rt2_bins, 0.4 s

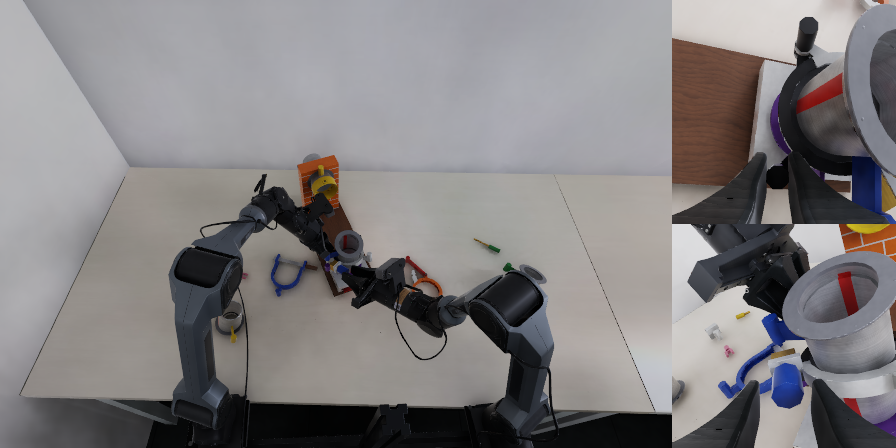R 304 17 108, 56 80 -21, 70 -60 -40, 30. L 390 79 95, 3 -53 -85, -86 -44 25, 12. Camera -117 41 929, 57 2 -82, 3 -100 0

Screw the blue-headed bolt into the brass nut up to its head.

0 128 128 128 13 15 197 177 128 128 128 128 128 128 255
